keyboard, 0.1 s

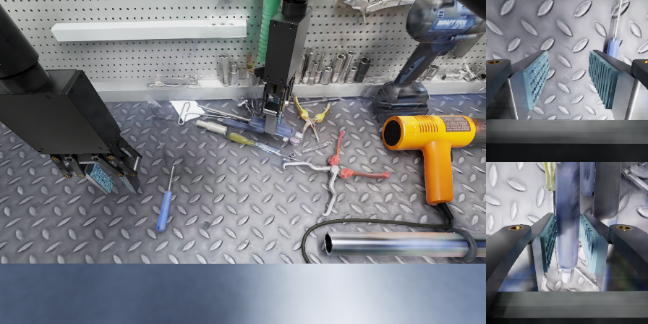R 62 358 353, -5 99 -12, 41 13 90, 22. L -215 346 198, 0 100 0, 100 0 2, 38. Base. Head 0 55. Camera 422, -1 82 57, 100 1 0

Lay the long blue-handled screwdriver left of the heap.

R> r3 x22 L> z2
